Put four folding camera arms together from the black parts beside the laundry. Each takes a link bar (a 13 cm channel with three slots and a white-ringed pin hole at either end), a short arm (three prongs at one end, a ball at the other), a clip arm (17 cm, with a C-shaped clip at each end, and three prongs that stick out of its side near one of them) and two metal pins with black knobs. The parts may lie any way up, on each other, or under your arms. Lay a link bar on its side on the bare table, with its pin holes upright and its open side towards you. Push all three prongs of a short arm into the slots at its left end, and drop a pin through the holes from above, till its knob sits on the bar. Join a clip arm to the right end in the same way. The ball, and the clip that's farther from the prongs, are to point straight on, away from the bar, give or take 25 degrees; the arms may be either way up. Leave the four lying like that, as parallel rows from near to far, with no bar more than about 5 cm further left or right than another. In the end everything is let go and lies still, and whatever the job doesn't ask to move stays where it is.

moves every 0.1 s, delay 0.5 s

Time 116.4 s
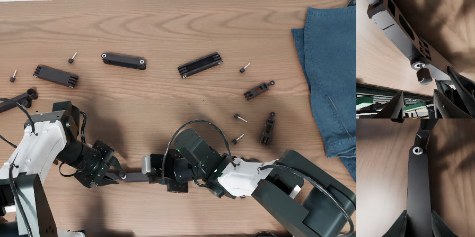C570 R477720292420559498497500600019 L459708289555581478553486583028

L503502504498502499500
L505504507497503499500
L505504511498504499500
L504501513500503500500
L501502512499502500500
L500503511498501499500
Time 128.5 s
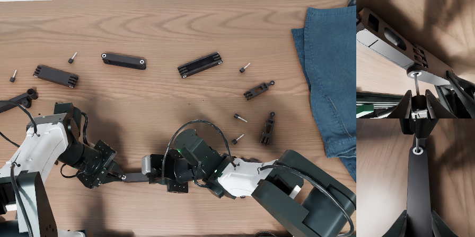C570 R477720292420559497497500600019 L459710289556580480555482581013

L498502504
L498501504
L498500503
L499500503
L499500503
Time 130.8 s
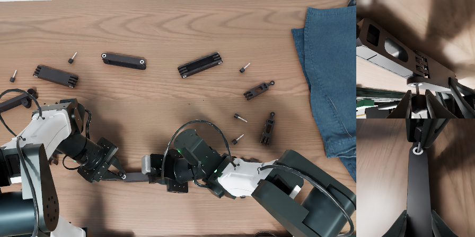C570 R477720292420559498497500600019 L459713291556578471556490582016

L503498491498499498500
L503496494501499498500
L503493496504499499500
L502490497506500500500
L502490501506500500500
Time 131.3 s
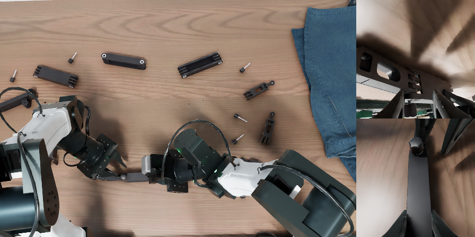C570 R477720292420559498497500600019 L458715294554580473557489582027

L501493503505500500500
L502496501
L502496501
L502496501
L502496502
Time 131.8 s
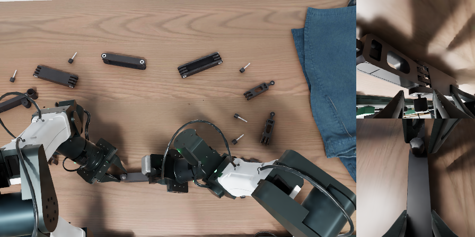C570 R477720292420559498497500600019 L458714291555579474556488582027

L501496502
L501498501
hold
hold
hold
hold
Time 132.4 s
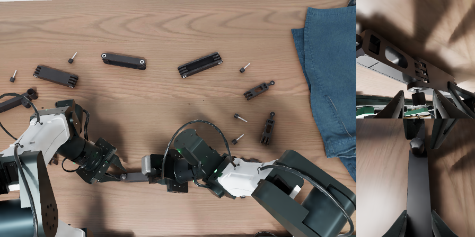C570 R477720292420559498497500600019 L458713291555580476556487582027

L503500499500501500500
L506501497499503500500
L508501495499504500500
L508501495499505500500
L507501495499504500500
L505502497498502500500
L502503499
L501503499498501500495
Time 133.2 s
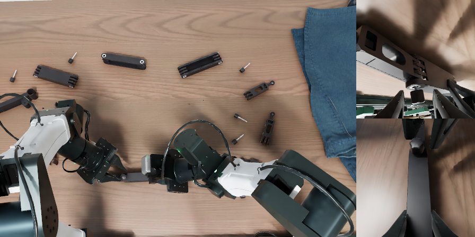C570 R477720292420559498497500600019 L459713291555580475557486581027

L501503499498501500495
L501503499498500500494
L501503499498500500494
L501503499498501500494
L501503499498501500494
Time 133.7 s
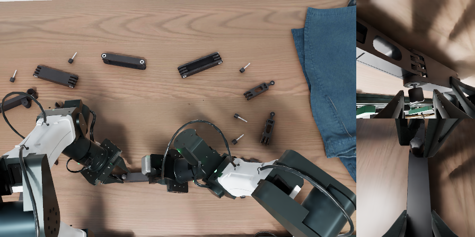C570 R477720292420559498497500600019 L461713290554580473560486579026

L501502500499500500494
L501501501500500500495
L501500501500500500495
L501500500499500500495
L498500503497499498495
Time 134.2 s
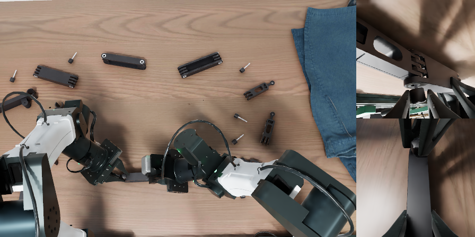C570 R477720292420559498497500600019 L461713290554579472560487579015

L495500506495498496507
L497497503497500495500
L499494499500501494500
L499490499505502496500
L499486500508501497500
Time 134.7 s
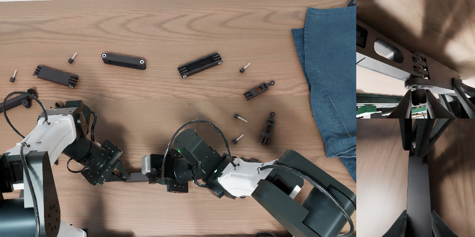C570 R477720292420559498497500600019 L461713289554579471560488579013

L499482500510500498500
L499479499511500498500
L499480499511499498500
L499481500511499498500
L498486500509499498500
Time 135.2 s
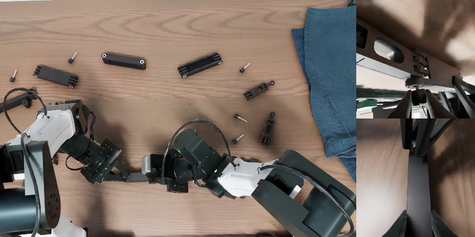C570 R477720292420559498497500600019 L461713289557576468560488579013

L498490501506499498500
L498495499503499499500
L497497498
L497497498
L497497498
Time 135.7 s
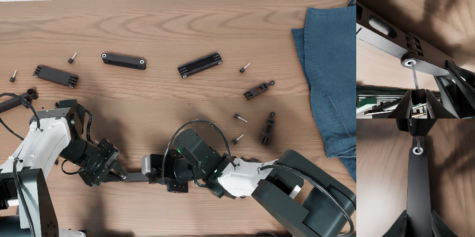C570 R477720292420559498497500600019 L461707289557579477560479577013

L498497499
L498498499
L499499498
hold
hold
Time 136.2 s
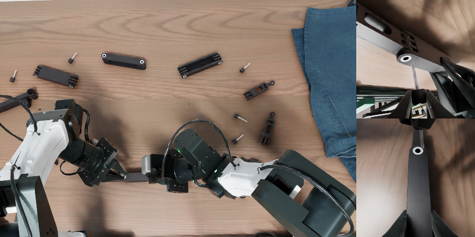C570 R477720292420559498497500600019 L461706289558579479560476577013

hold
hold
L499502499499501496500
L498504498499502491500
L499506498499502490500
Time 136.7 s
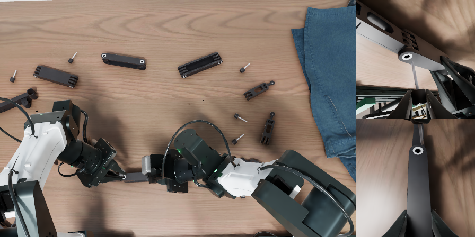C570 R477720292420559498497500600019 L461705289558579480559475576013

L501506498499502493500
L502503499499502496500
L502502500
L501503500
L501503500
L501502500
hold
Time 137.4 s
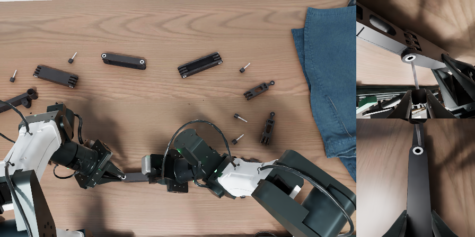C570 R477720292420559498497500600019 L459706289564575480558471576013

hold
hold
hold
hold
L500502501499500500500
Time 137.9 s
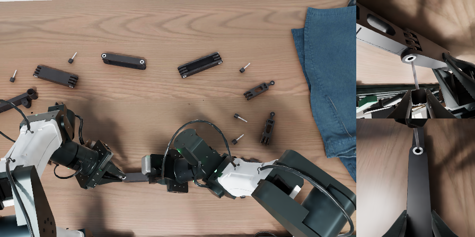C570 R477720292420559498497500600019 L460707288565573479558471576013

L500503502498500500500
L500505503497500499500
L500505504497501499500
L500505503497501500500
L500504503497501500500
L500504503497500500500
L499505504497500500500
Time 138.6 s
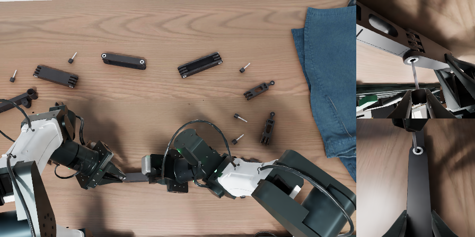C570 R477720292420559498497500600019 L460707288565572477558472577013

L499503503
L500501503
L500500503
L500500503
L500500503
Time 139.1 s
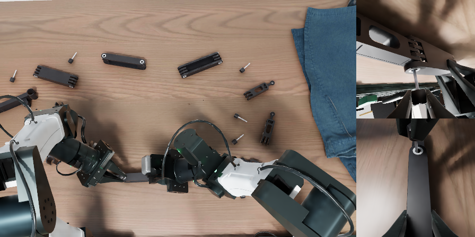C570 R477720292420559497497500600019 L460710289566570473558476578013

L500499503
L499499503
L499500502
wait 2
L499503502498500500500
L499507502495500500500
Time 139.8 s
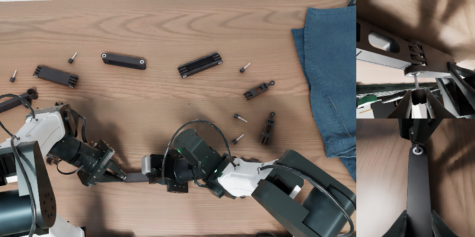C570 R477720292420559497497500600019 L460710289566569472558477578013

L499509503494500499500
L499510503494500499500
L499506502497500500500
L500502501
L500501501501501500516
L499501501501500500516
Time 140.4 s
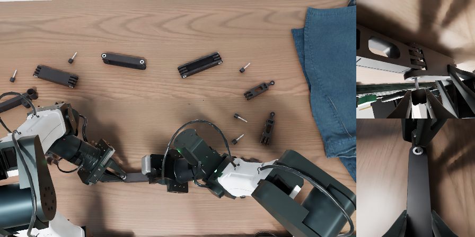C570 R477720292420559497497500600019 L460712290567568469558480579013

L499501501501500501508
hold
hold
hold
L500497498502500501500
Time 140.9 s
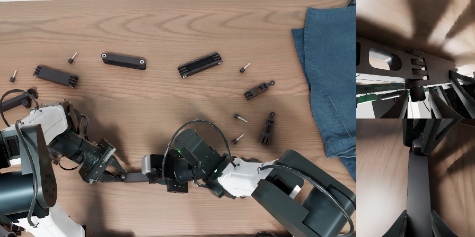C570 R477720292420559497497500600019 L460713290567566466557482580023

L500493497504501501500
L500488496507500502500
L500484494510500502500
L500488494507500501500
L500494495503501501500
L501499494
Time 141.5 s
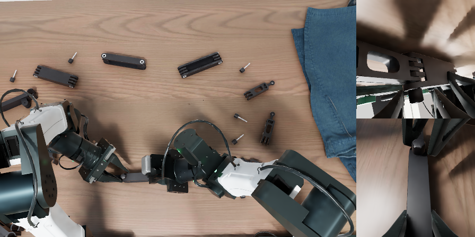C570 R477720292420559497497500600019 L460713291567567467557481580028

L501500494
L500500494
L500499495
L500499496
L500499497
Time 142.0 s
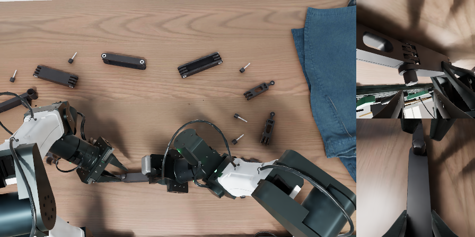C570 R477720292420559497497500600019 L460709291566570474558475578028

L501499498
hold
hold
hold
R500500500500500500534 L498495503502499500500
R500500500500500500534 L495491507503498500500
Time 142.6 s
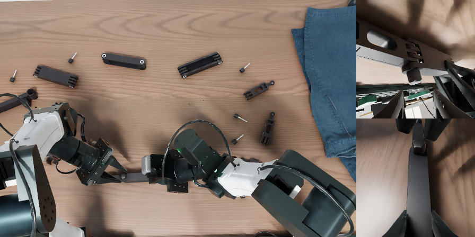C570 R477720292420559497497500600019 L460709290565571473558476578028

R499498501501500501520 L492486510503498500500
R497495502 L490483514504498500500
R497485505503500503500 L481483522504496503500
R496474507504501505500 L474484525503495504500
R496466508505501506500 L466491529501493508525
R495458509506501507500 L461499530499492512525
